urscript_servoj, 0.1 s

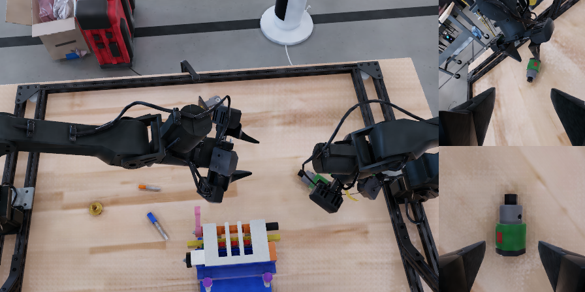R joints -1 63 31 -47 9 -143, 33 -270 63, 17 20 -96, 78 -63 0, 59. L joints 4 108 79 -3 0 40, 41 -86 201, 7 -85 -52, -78 28 -56, 59. Camera -271 -10 904, 44 -3 -90, -8 -100 -1
servoj([-0.0258, 1.0932, 0.5480, -0.8139, 0.1599, -2.5036]) # right
rq_move(66) # right
servoj([0.0664, 1.8780, 1.3830, -0.0576, -0.0076, 0.7012]) # left
rq_move(66) # left

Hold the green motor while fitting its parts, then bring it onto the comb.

rq_move(63) # right
servoj([0.1248, 1.9819, 1.3973, -0.0290, 0.0521, 0.4635]) # left
rq_move(64) # left
